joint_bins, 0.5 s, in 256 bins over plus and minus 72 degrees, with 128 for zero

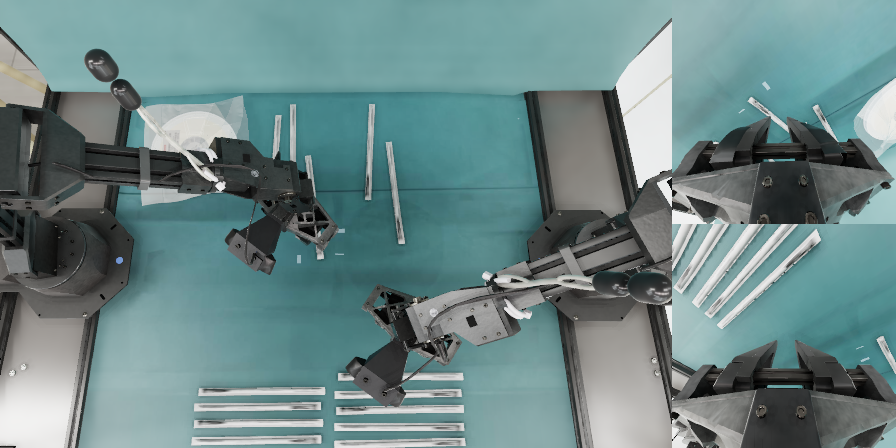R joints 19 12 25 -1 54 -35, -111 -129 54, 2 -2 -100, 57 82 -1, 26. L joints 9 20 12 -1 58 136, 64 54 56, -1 1 -100, 60 80 1, 26. Camera -156 -16 796, 29 1 -96, 1 -100 -1

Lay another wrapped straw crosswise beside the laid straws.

117 139 110 122 137 98 110 142 134 119 123 135 121 110
